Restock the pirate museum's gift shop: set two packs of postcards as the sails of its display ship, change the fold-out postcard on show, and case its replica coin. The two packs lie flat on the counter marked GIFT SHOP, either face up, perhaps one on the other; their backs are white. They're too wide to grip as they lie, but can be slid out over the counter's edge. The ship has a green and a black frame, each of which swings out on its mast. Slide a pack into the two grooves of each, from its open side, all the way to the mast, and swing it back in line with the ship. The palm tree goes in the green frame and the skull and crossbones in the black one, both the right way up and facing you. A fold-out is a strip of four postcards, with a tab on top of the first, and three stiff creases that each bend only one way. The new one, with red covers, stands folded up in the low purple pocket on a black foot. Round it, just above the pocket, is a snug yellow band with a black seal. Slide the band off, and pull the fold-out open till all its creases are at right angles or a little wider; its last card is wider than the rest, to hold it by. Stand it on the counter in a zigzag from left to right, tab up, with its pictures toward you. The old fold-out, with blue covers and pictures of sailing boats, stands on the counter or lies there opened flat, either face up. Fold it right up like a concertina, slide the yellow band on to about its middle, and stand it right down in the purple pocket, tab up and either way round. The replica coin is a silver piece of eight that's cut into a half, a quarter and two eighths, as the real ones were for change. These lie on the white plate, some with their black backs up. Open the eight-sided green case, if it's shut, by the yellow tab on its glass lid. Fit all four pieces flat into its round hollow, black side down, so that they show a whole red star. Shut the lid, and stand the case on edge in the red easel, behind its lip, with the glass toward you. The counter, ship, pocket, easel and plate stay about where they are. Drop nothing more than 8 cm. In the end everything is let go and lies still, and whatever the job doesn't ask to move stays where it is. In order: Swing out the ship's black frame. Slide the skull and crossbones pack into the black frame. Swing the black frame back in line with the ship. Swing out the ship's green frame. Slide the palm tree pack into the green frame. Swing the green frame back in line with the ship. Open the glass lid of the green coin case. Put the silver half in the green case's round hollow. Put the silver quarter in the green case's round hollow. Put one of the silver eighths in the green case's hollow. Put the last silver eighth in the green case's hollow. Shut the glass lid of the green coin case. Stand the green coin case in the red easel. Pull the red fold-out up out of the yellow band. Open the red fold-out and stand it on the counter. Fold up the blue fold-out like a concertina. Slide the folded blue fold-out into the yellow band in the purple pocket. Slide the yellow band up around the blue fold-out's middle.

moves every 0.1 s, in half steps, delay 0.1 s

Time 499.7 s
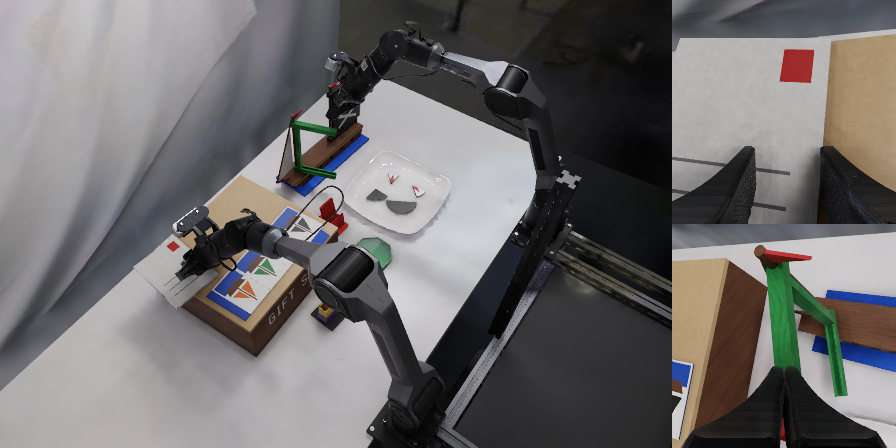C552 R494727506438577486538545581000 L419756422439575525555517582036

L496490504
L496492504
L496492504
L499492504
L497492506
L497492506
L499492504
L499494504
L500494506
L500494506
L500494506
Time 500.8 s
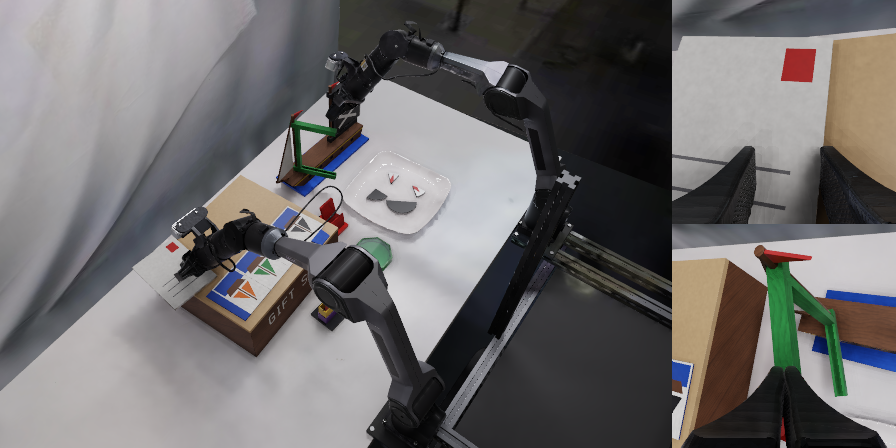C552 R494727506438577486538545581000 L418756422439575524555518582036

L500494506
L500496506
L502496504
L500496503
L500496503
L500496503
L500498503
L500498503
L500496503
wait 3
R507484490504514504500 L502484504
R512470478509530508500 L503472505
R516454476512540516500 L503448505
R516444474514542523500 L505426507502502504500
R517442481512538529500 L504414490498514517500
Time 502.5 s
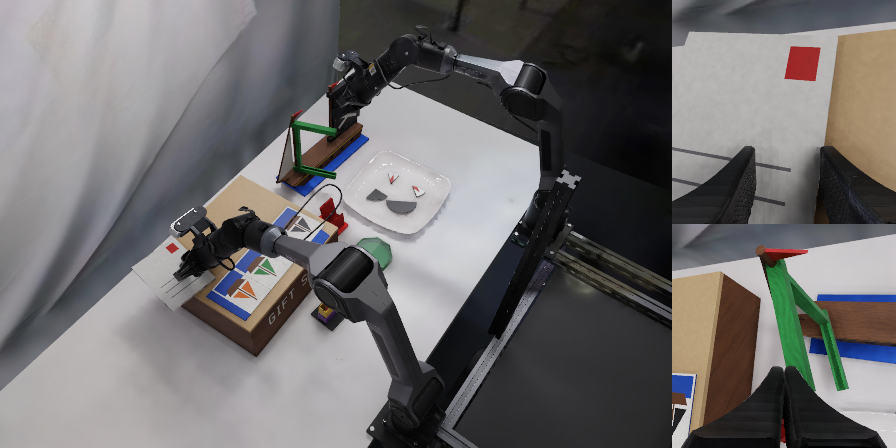C552 R497723503434576499548543576000 L418754420440577521554520582036

R518442486510536533500 L501408474494524527500
R519440490508532539500 L499422465488530535500
R519436490507528544500 L494436462485530538500
R518432489504522547500 L493446469484532539500
R516430482503516548500 L494450476485536540500
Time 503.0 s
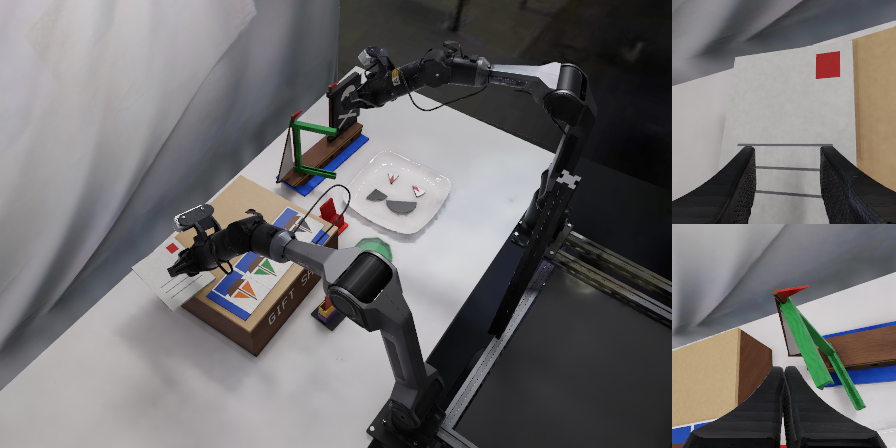C552 R503711500421558521555551566000 L419744413433571523562535570036

R514430478500510551500 L498452482487538539500
R516430474497506551500 L499452486487538539500
R516432476497502551500 L501454487487538539500
R516432479497500548500 L502454489488540538500
R519432482496500550500 L501454490488540538500
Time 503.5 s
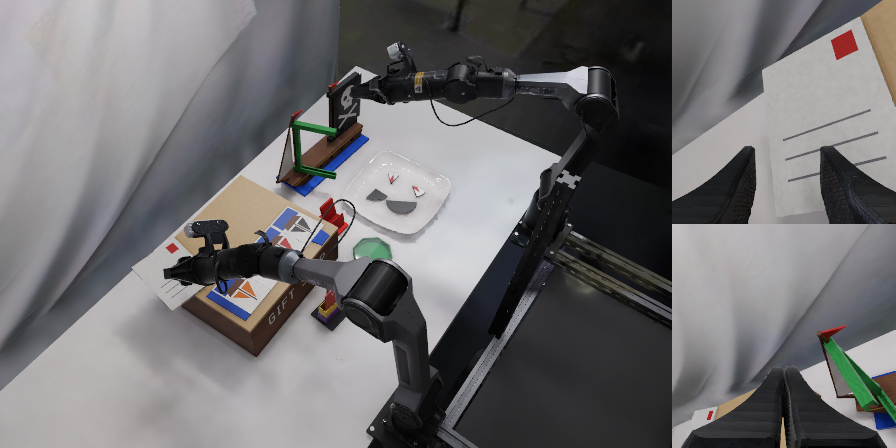C552 R508699497409530527540568561000 L419741406426560530566558548036

R522432485496498550500 L501452490487540539500
R523432483492494551514 L499452489488538538500
R523432480490490550506 L499454489488540538500
R524434473491484549500 L501458487488540538500
R525436472490482547500 L504462487488540535500
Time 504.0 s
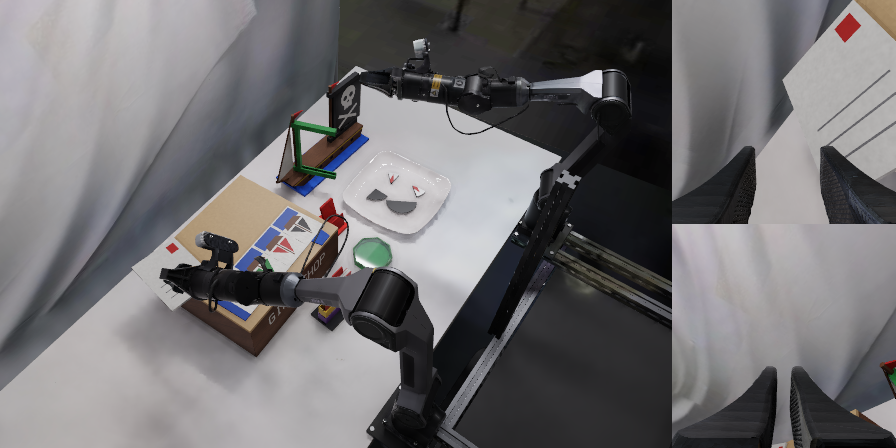C552 R513687494403500524514581557005 L418738401423549542561576523036

R524444468490476544510 L505470488489542533500
R525448466490472542511 L507476490489544530500
R525454463488468538510 L511490494487546529500
R523460462488464535505 L515508495489548525500
R522468463487462529507 L515528498488546522500
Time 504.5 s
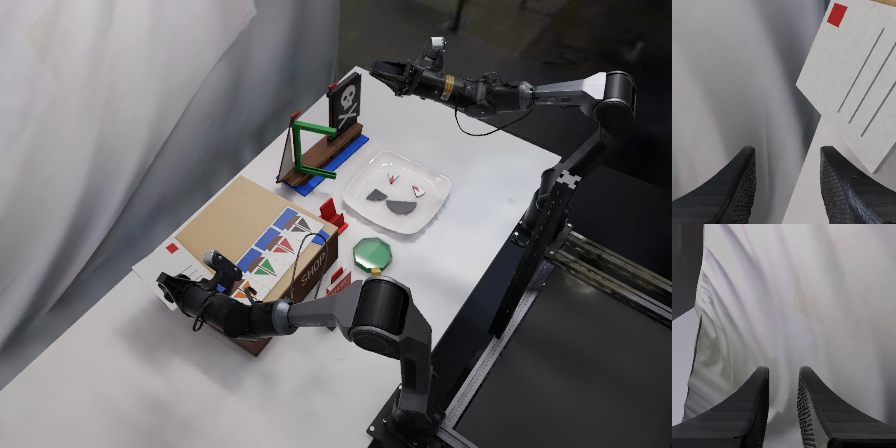C552 R519678489404474510482585549016 L418736395428540557548588498036

R519478466487462523506 L516536501491542519500
R513490474489468515500 L513530504494534516500
R506502481492474509505 L512522508498528514500
R502506489493480505505 L510516509502524513500
R501508493495484503500 L508510509503520511500
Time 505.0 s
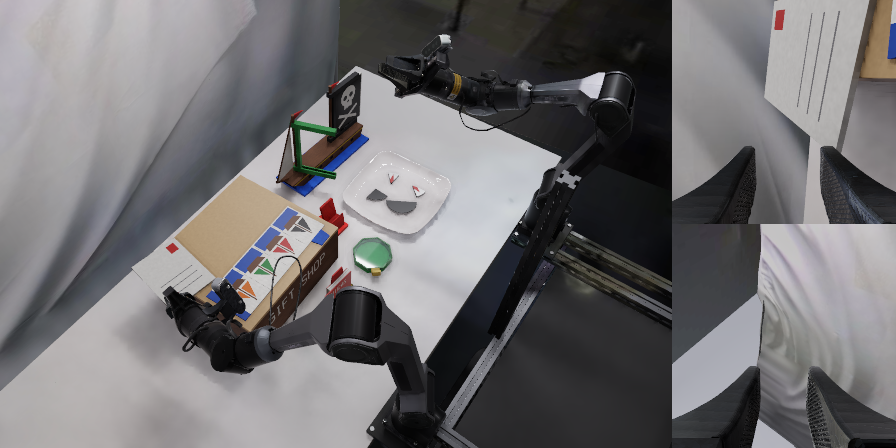C552 R523672484409460493460584537025 L419746393439539569537591481036

R500508494495486503500 L506504511503518511500
R498510496496488502500 L505498510502516510500
R497510495494488500500 L503494508503514511500
R498510496494488500500 L502494510505514510500
R498508496496488502500 L502494510505512510500
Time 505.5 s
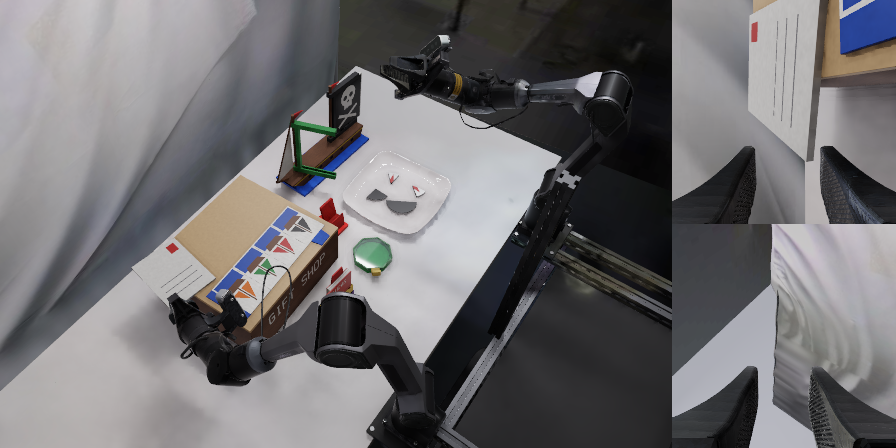C552 R524672482411457487455584531027 L420751392444538574532592476036

R497510497497492500500 L502488510505510507500
R496510499 L502482510505508507500
R494510500 L502478510506506505500
R494510500 L502478510506504505500
R494508500 L502480513506504505500
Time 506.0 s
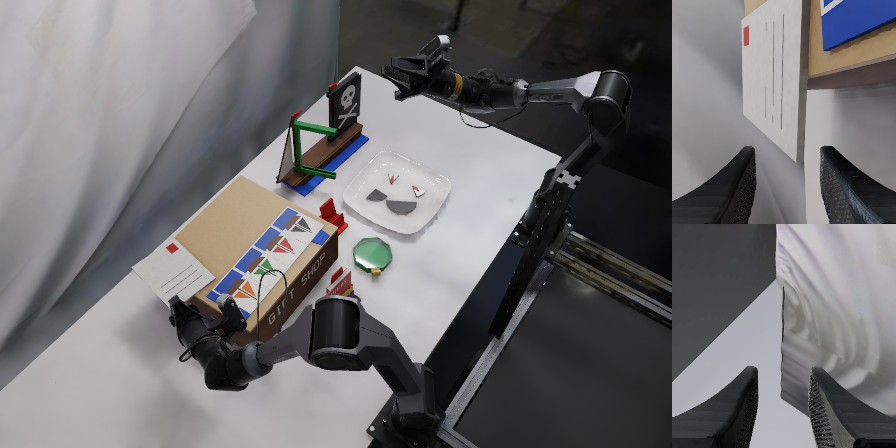C552 R525672482411456484454584528027 L420753392446538575530592475036

R494508500 L502478513506504505500
R496504502 L500482508506504505500
L499484504
L499490501
L499494501
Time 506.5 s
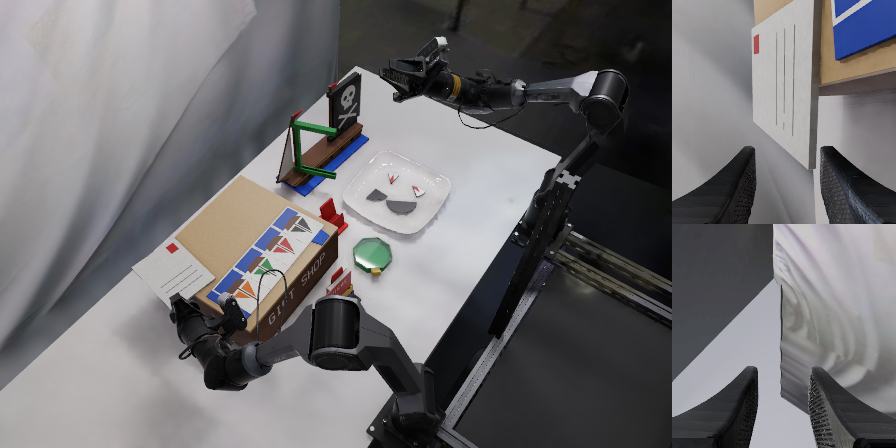C552 R524674482411457484454585527027 L421751393447535577527593476036

hold
hold
hold
L492528503500502500500
L484556509501506501500
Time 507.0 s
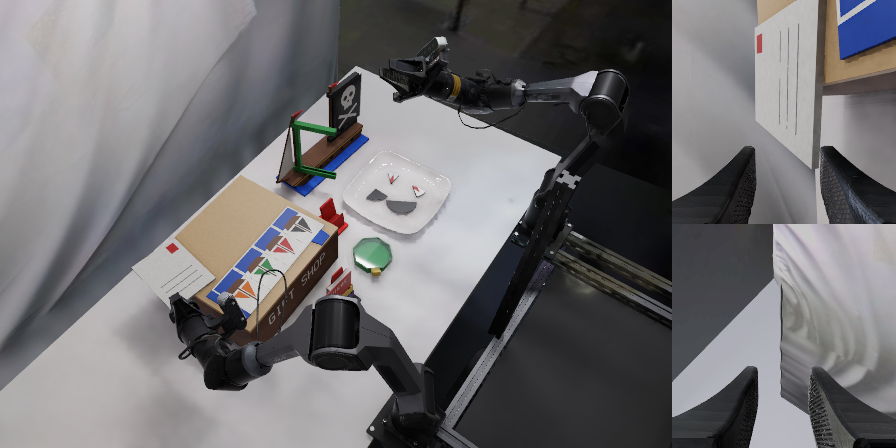C552 R524674482411457484454585527027 L420751393447535577527593477036

L485554508
L492536506
L495516506
L488504519
L483504531
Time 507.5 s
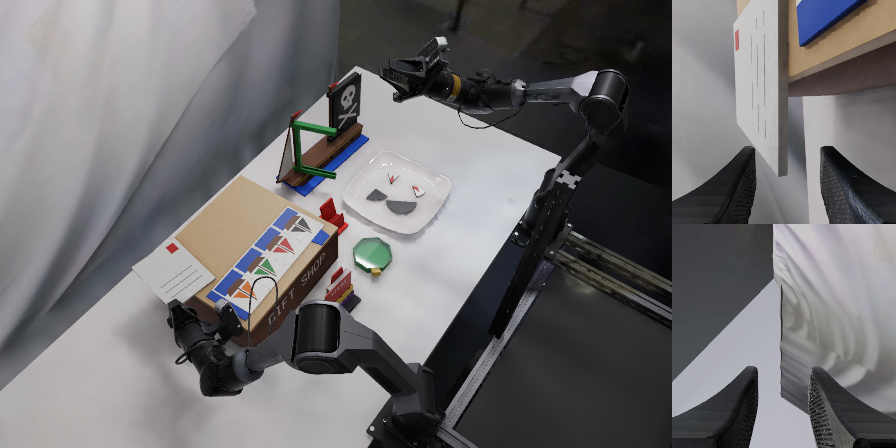C552 R524674482411457484454585527027 L418757394448534579525594477036

L481506539
L480510541
L486514525497498495500
L492514512497496495500
L496502504497496495487
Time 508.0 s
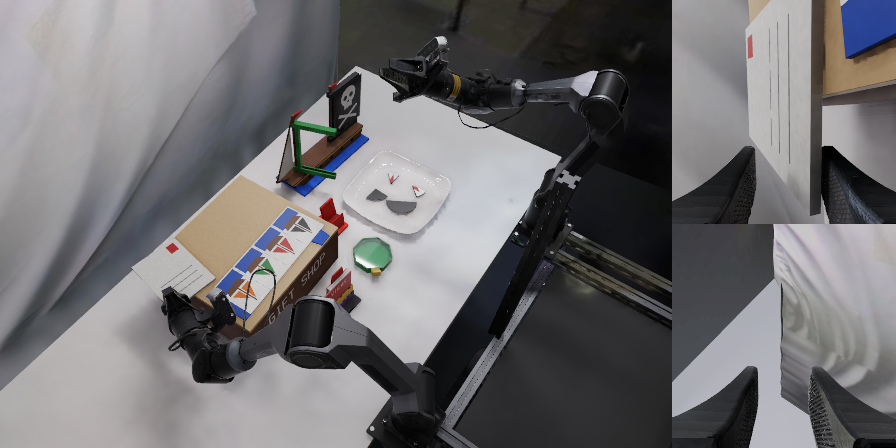C552 R524673482411457484454585527027 L414756401449532580523595477036

L496490504500498494487
L495480506498498496490
L498470509497500497495
L498464509497500497494
L499462510
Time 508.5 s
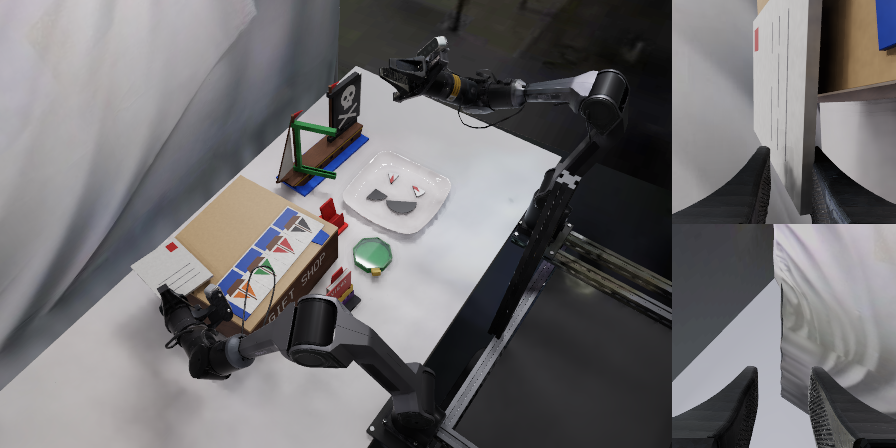C552 R524673482411457484454585527027 L413753401448533579526594478019

L499464510499500499494
L499464510
L499472507497500500495
L499478507
L500488506497500500489
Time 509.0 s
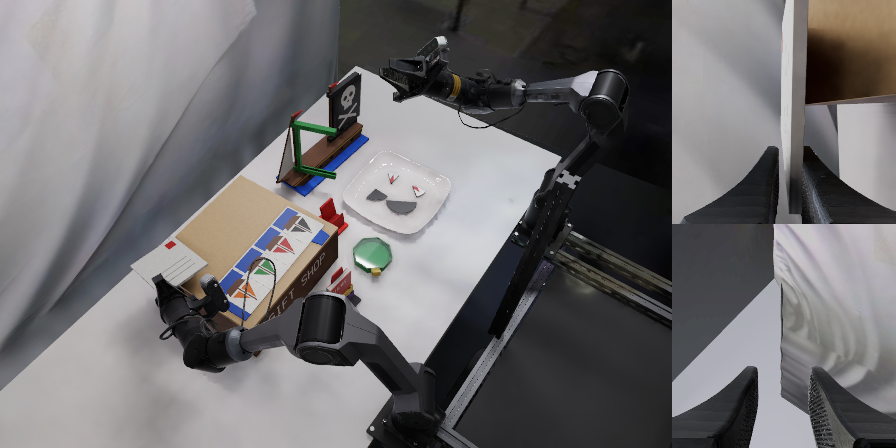C552 R524673482411457484454585527027 L412746402448533579526594478010

L502492504497500500491
L502494504497500500495
L502494504499500499495
L502494504497500500495
L502494504
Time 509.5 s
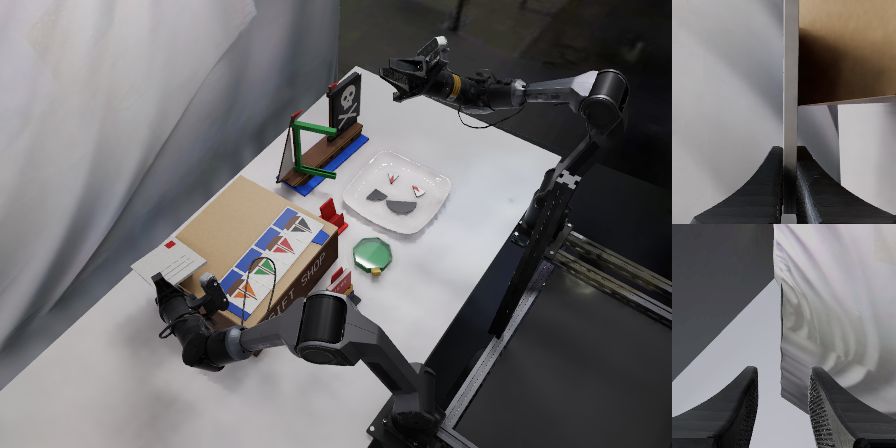C552 R524673482411457484454585527027 L412746402448533579526594478006

L500494503
L500474503
L501452501
L510424507508498494495
L521406513516496488495
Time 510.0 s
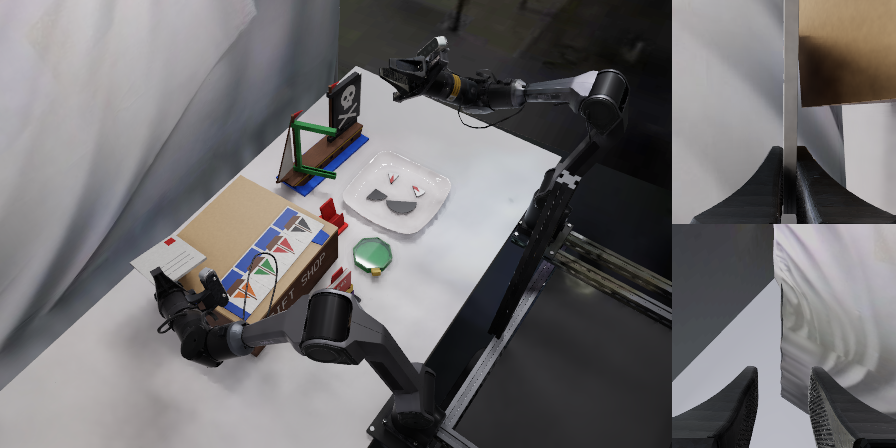C552 R524673482411457484454585527027 L412741403448534578526593476006

L535412521527494479495
L545422527532494473495
L554436532536496468495
L559444534539496465495
L559446534542498462495
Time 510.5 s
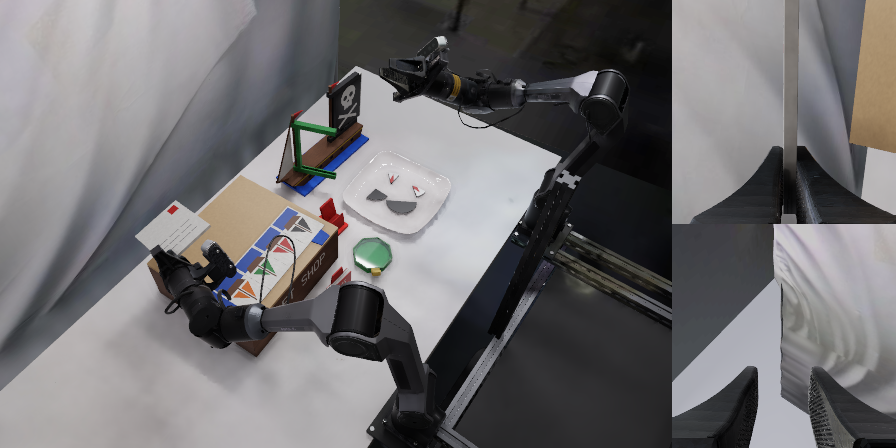C552 R524673482411457484454585527027 L419724407449528581540591493006

L559446534540498461495
L560446532540500461495
L560448532540502461495
L560452532539504462495
L557454532537504461495
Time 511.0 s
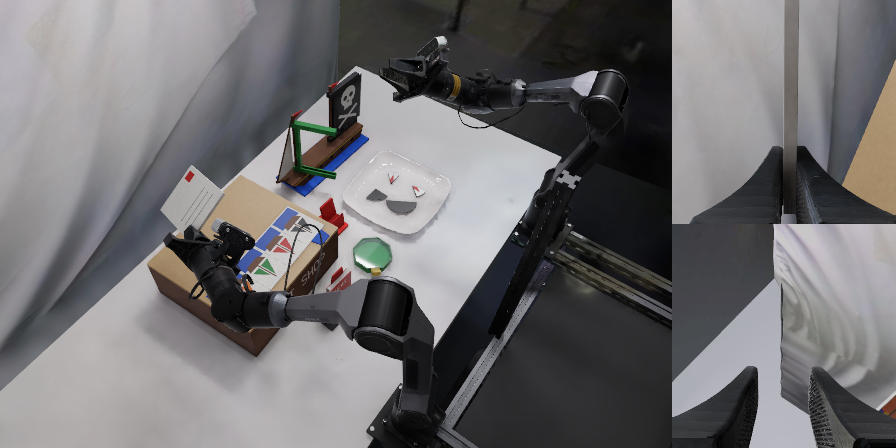C552 R524673482411457484454585527027 L431713413453519586561578516006

L557456532536506460495
L557458529537506458495
L557460529537508458495
L557462529534508458495
L557462529534510458495
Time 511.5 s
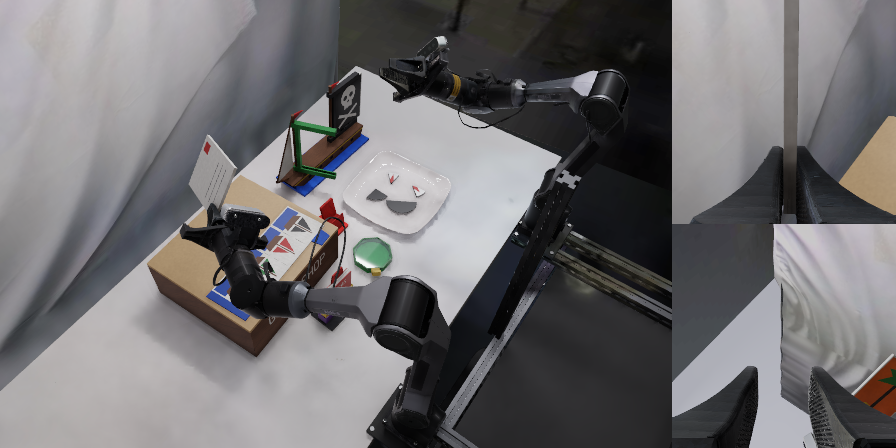C552 R524673482411457484454585527027 L441705420460510591579554529006

L557462529533510457495
L555464528533512457495
L555466528530514457495
L554468527530514457495
L554468527530514457495
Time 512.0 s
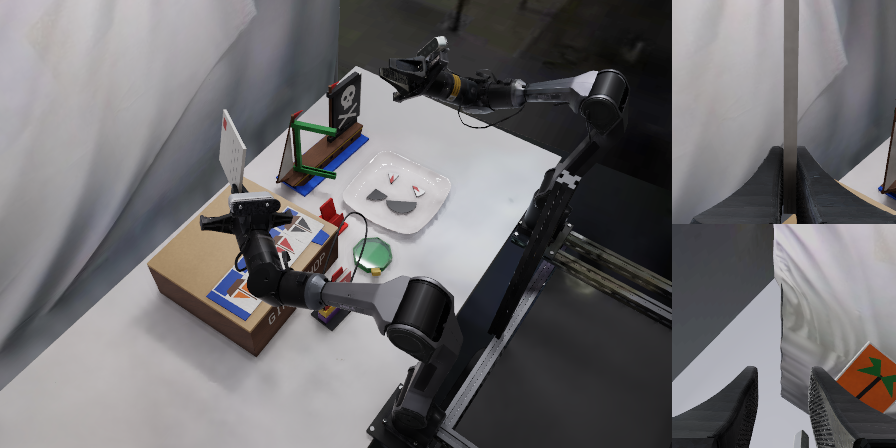C552 R524673482411457484454585527027 L452698426467502594592523531006

L554470527527516457495
L552470525527516457495
L552470525526518456495
L552470525525518458495
L552472525523520456495
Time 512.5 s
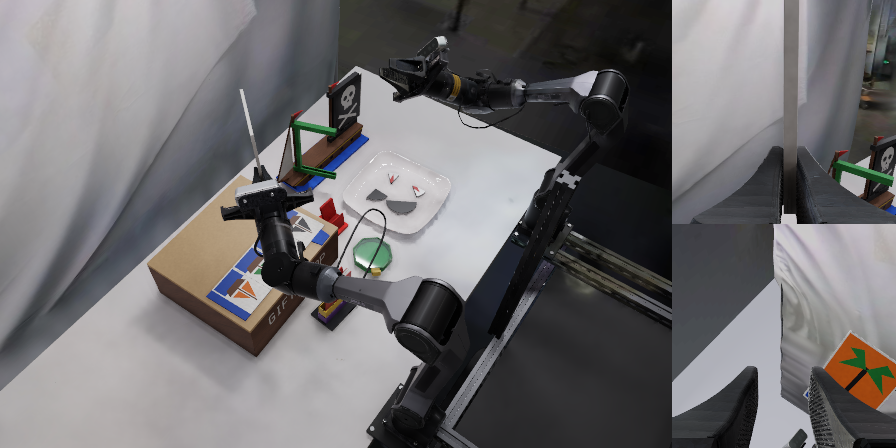C552 R524673482411457484454585527027 L462693432476494597597490523006

L551474524523520456495
L551474524523520456495
L551474524520520456495
L549474523519522458495
L549474523519522458495
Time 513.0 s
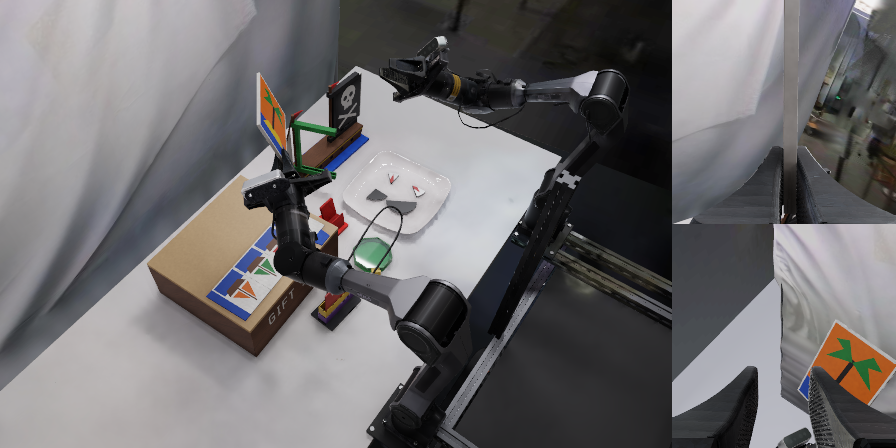C552 R524673482411457484454585527027 L472689438486487598591459508006

L549474523519524458495
L549474523517524457495
L547476523516524458495
L547476523515524457495
L529482515511516472495
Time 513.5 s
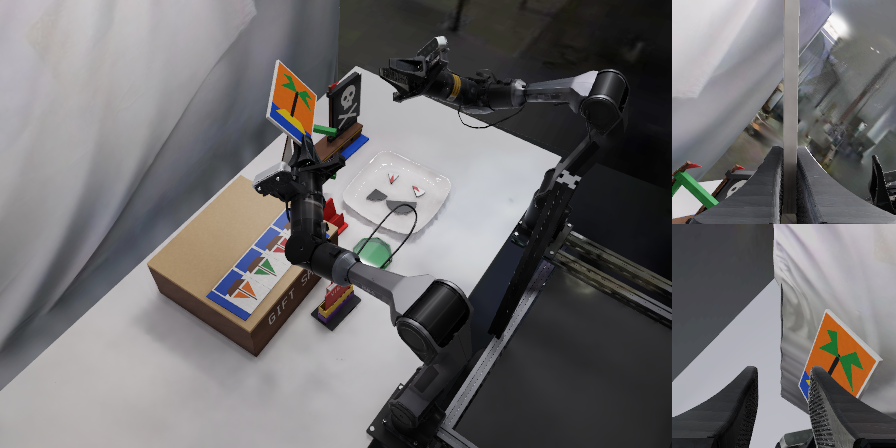C552 R524673482411457484454585527027 L482685443496481598574434490006

L526484516510516474495
L524484516510516477495
L525486517509516475495
L516490512508512483495
L512492511508510485495
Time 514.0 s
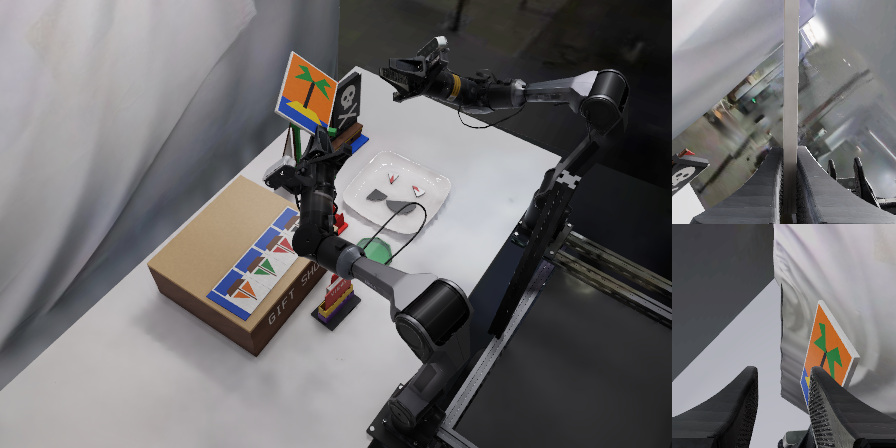C552 R524673482411457484454585527027 L489683446502477597559422480006

L510492509506508487495
L512492511505508486495
L512492511505510486495
L510494509505510486495
L509494511506508487495
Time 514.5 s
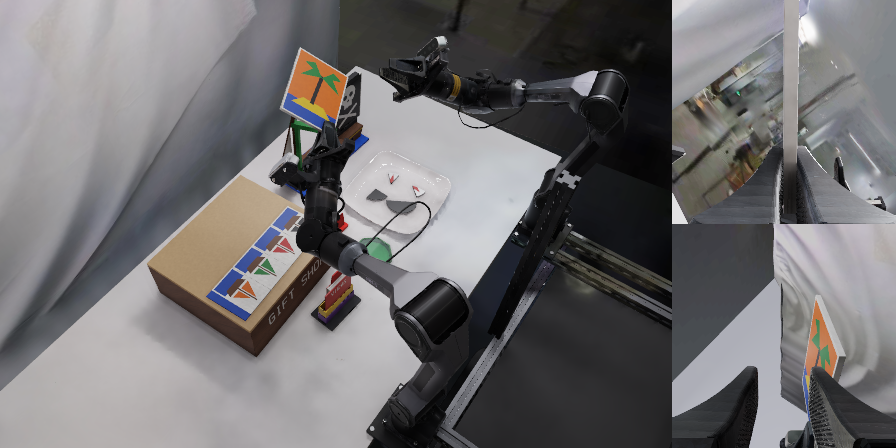C552 R524673482411457484454585527027 L492682448505475597550417476006

L506496508505506491495
L502496504505504494495
L497496503
L497496503
L497496503
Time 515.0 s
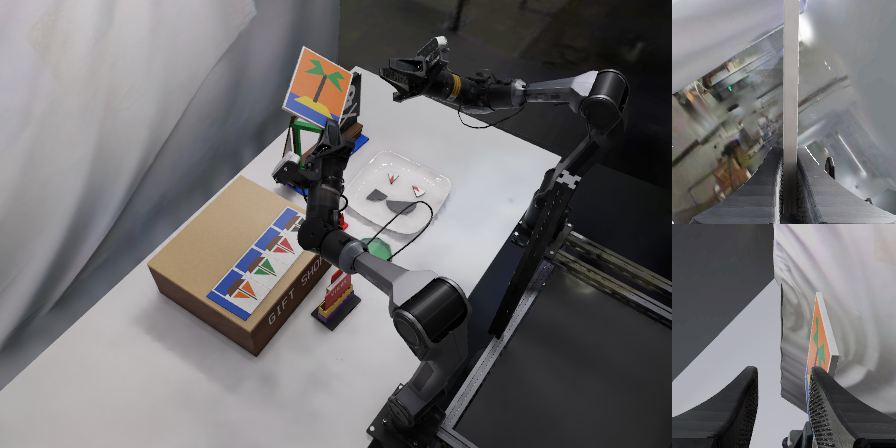C552 R524673482411457484454585527027 L493682449507474596545415474006

L497498503
hold
hold
hold
hold
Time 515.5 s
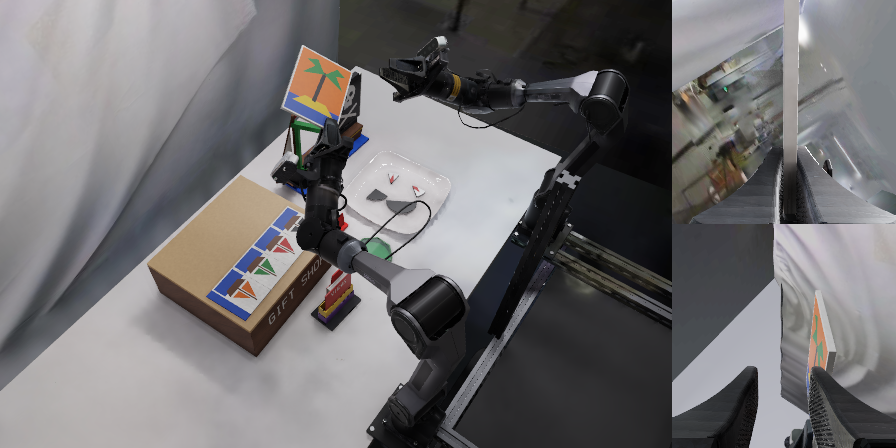C552 R524673482411457484454585527027 L493682450507472596544415472006

hold
hold
hold
R475510486
R449520473501498499500
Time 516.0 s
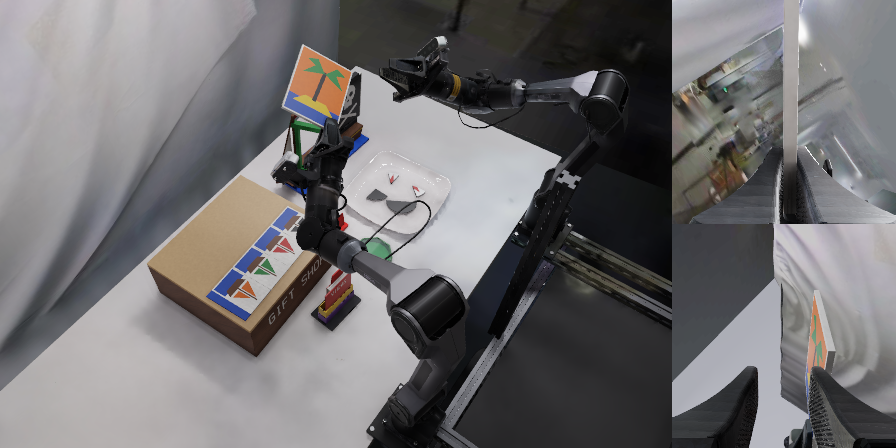C552 R523674482411457484454585527027 L493681450507472596545415472006

R433524467503498497500
R433524470
R442520475501500496500
R459514482
R478508491
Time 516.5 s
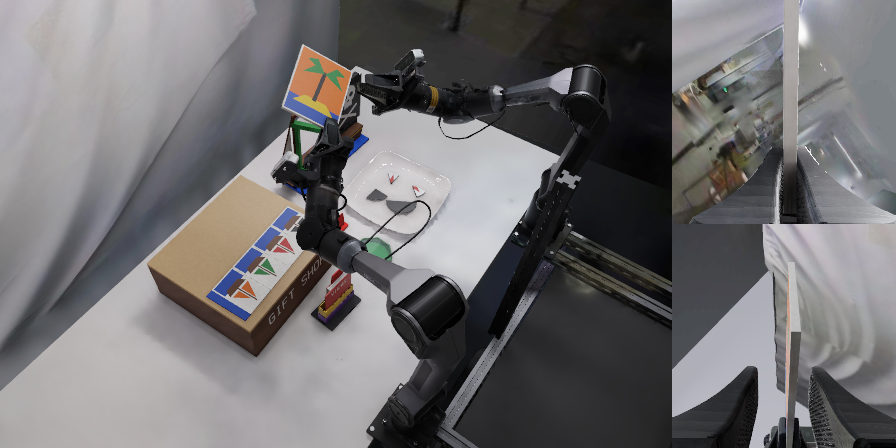C552 R511678476411459481455585527027 L493681450507472596545415472006

R491502498
R493498499
R491496498
R483492495
R477490496
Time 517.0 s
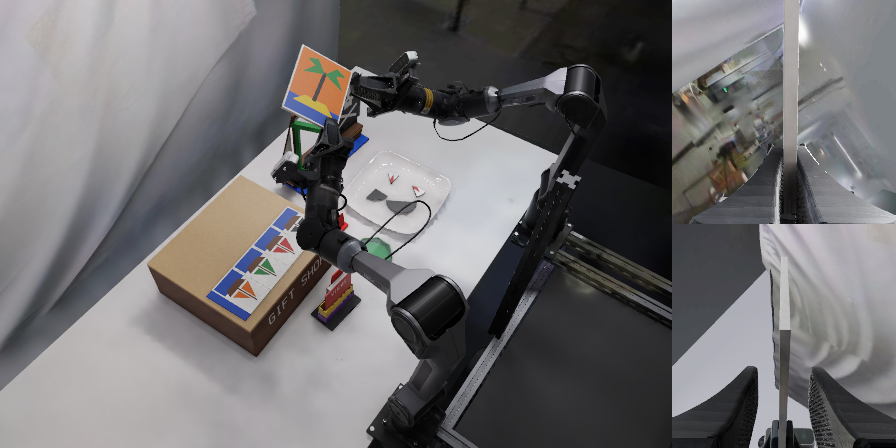C552 R509679475411460481455585527027 L493681450507472596545415472006

R477490496
R480492495
R483494495
R483494495
R481494497
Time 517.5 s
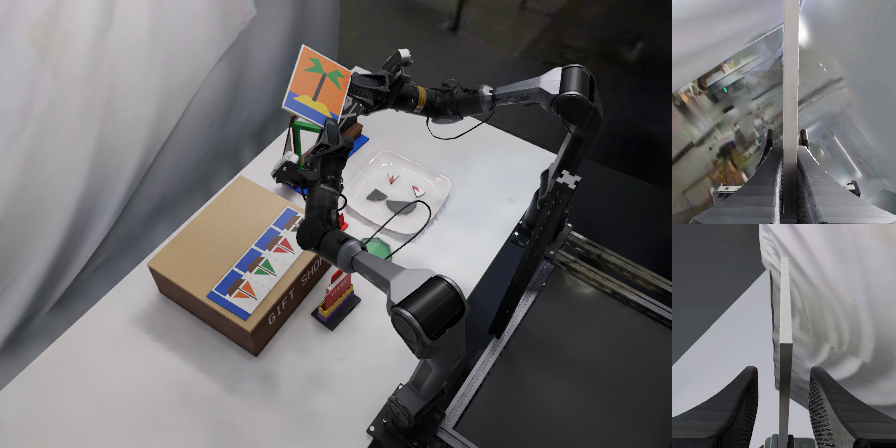C552 R505677474411460481456585528027 L493681450507472596545415472006

R486496498
R489496498
R491496498
R494498497
R497498497
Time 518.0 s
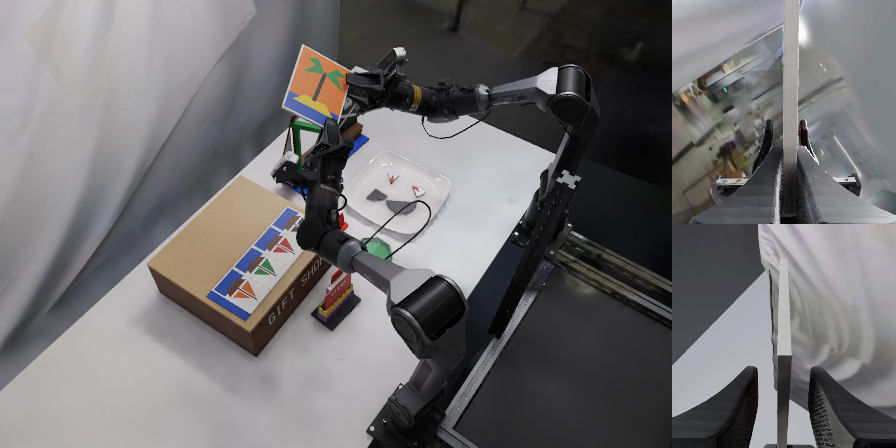C552 R503676474411460481456585528027 L493681450507472596545415472006

R497500497500502500489
R497500497500502500489
R499500499500502500495
hold
hold
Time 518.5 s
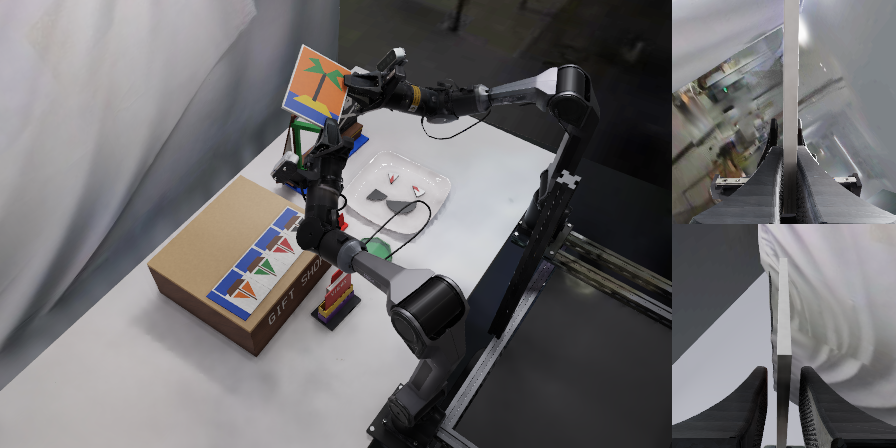C552 R502676474410460481456585528016 L493681450507472596545415472006

hold
R500500500500500500483
R500500500500500500483
R500500500500500500495
R500500500500500500495
